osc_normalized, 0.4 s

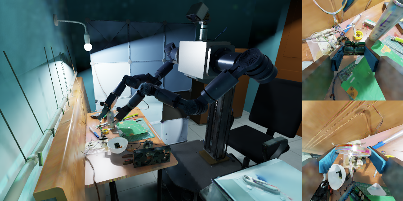R 652 -59 141, 64 37 -68, -9 -84 -54, 58. L 558 -40 108, 51 -38 -77, -60 -80 0, 39. Camera 678 926 599, -32 -88 -34, -94 34 0

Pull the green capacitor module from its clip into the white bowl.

[0.000, 0.000, 0.000, 0.000, 0.000, 0.000, 0.63, -0.010, 0.019, 0.022, -0.001, 0.000, -0.012, 1.00]
